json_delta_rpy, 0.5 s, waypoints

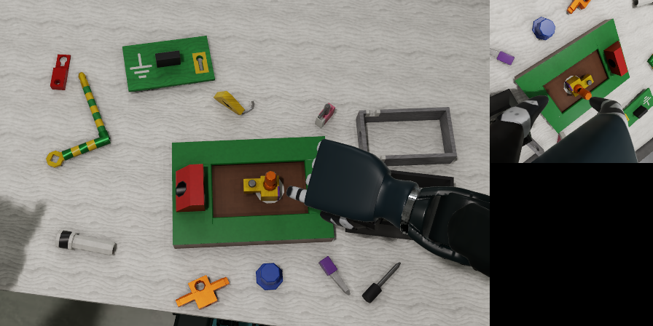R 444 -51 173, 11 40 -91, 28 87 41, 47, tips -5 58 202, 1 119 199, -12 80 139, -35 88 135, -57 99 133. L 345 359 225, 16 -29 -94, 96 -16 21, 49, tips -17 71 179, -7 172 173, 5 111 123, 28 117 119, 51 127 115. Camera 196 -3 1006, 33 5 -94, 14 -99 0

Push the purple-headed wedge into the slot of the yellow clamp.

{"right": {"position": {"x": -22.7, "y": -23.2, "z": -5.1}, "rotation": {"roll": -13.8, "pitch": -6.4, "yaw": 29.8}, "grip": 0.56, "thumb": {"thumb_x": 0.0, "thumb_y": 0.3, "thumb_z": 0.0}, "index": {"index_x": -0.1, "index_y": -0.8, "index_z": -0.2}}, "left": {"position": {"x": -0.1, "y": -0.1, "z": -0.1}, "rotation": {"roll": 0.0, "pitch": 0.0, "yaw": -0.1}, "grip": 0.55, "index": {"index_x": 0.0, "index_y": -0.2, "index_z": 0.0}}}
